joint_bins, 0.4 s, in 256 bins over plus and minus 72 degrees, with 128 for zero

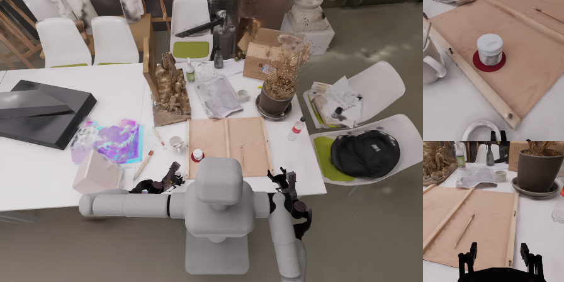R joints -66 9 34 -126 29 -6 33, 249 -336 162, 93 23 -29, 23 -97 -3, 71. L joints -31 87 95 -122 -56 -1 14, 265 232 27, 53 -42 -74, -62 -78 0, 9. Camera -181 23 1357, 47 0 -88, -1 -100 -1

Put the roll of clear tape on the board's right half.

128 128 128 128 128 128 128 255 120 119 121 115 121 152 136 3
